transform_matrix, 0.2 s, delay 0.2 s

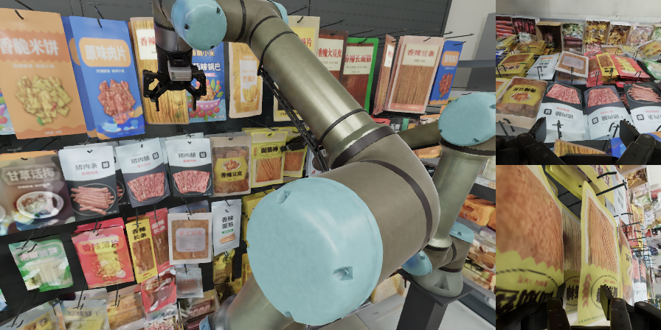R 504 36 1018, 52 77 -37, -83 56 0, 44. L 307 485 1229, 51 1 -86, -2 100 0, 88. Camera -380 558 1317, 87 -35 -35, -38 -93 0
right matrix: -0.213 -0.825 0.523 0.504 -0.306 0.565 0.767 0.036 -0.928 0.004 -0.373 1.018; gripper: 0.044
left matrix: -0.857 -0.018 0.514 0.307 -0.015 1.000 0.010 0.485 -0.514 0.000 -0.858 1.229; gripper: 0.088

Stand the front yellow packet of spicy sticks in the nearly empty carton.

right matrix: -0.206 -0.839 0.504 0.507 -0.311 0.544 0.779 0.052 -0.928 0.004 -0.373 1.012; gripper: 0.035
left matrix: -0.857 -0.020 0.514 0.307 -0.016 1.000 0.011 0.485 -0.514 0.001 -0.858 1.229
